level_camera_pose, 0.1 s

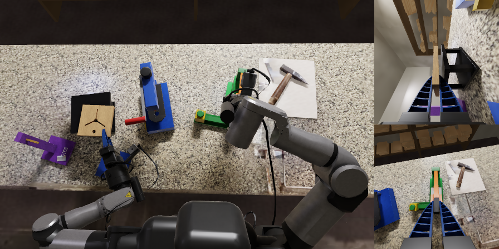R 156 828 338, 12 81 58, 98 0 -21, 14. L -377 961 252, -37 0 93, 0 100 0, 14. Camera 1083, -4 96 28, 100 4 0
R539707335512581558598500479014 L406740313463500593500600500014

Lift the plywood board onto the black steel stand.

R539706335512580558598501479000 L405742313463500593500600500000
